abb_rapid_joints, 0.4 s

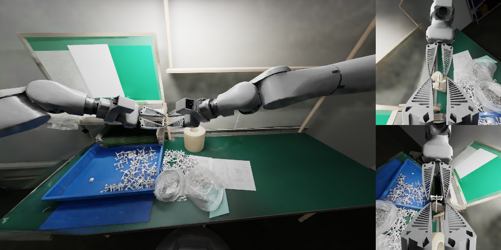R joints 72 -58 -117 -142 57 -27 -3, 499 110 397, 50 73 -48, 71 -2 70, 40. L joints 89 85 -50 -119 -38 -1 -51, 488 148 400, 44 -75 -49, -76 -2 -65, 44. Base. Camera 52 25 653, 85 0 -53, -1 -100 -1
T_ROB_R: MoveAbsJ [71.9,-57.5,-116.8,-142.4,57.1,-27.4,-3.2], vmax, fine, tool0;
T_ROB_R: g_MoveTo 40.3;
T_ROB_L: MoveAbsJ [88.8,85.4,-49.5,-119.3,-38.2,-1.4,-51.5], vmax, fine, tool0;
T_ROB_L: g_MoveTo 44.0;
Set_base [0.0,0.0,0.0];

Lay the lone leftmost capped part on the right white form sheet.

T_ROB_R: MoveAbsJ [68.4,-55.1,-116.8,-139.4,56.0,-24.3,-4.6], vmax, fine, tool0;
T_ROB_R: g_MoveTo 41.1;
T_ROB_L: g_MoveTo 39.1;
